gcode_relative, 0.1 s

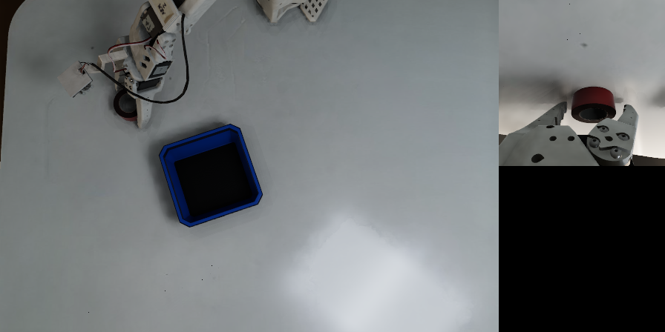R 124 -245 12, 22 -49 -84, 90 44 -1, 56. Camera 346 -73 679, -17 -1 -99, 6 100 -2

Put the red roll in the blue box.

G91 G1 X0.3 Y0.5 Z-0.1 A0.0 B0.0 C0.0 S14.4
